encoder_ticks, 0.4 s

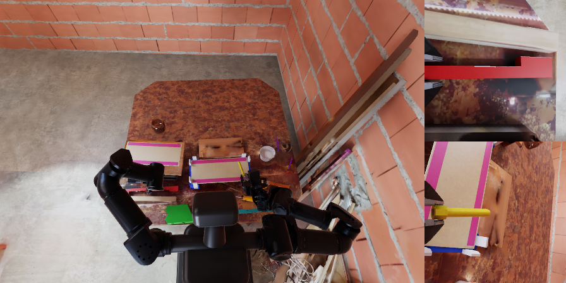R joints 15 -74 15 -153 -84 23 -53, 339 -177 173, 77 22 -60, 27 -96 -2, 17. L joints -114 38 -157 -117 -123 -53 15, 345 372 22, -1 34 -94, 100 2 -1, 25. Camera -90 4 1328, 49 -1 -87, -4 -100 -1
2220,1204,2218,303,1092,2312,1440,17,752,2476,260,712,648,1439,2221,25

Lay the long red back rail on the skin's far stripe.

2220,1204,2218,303,1092,2312,1440,0,739,2476,257,702,646,1439,2225,0
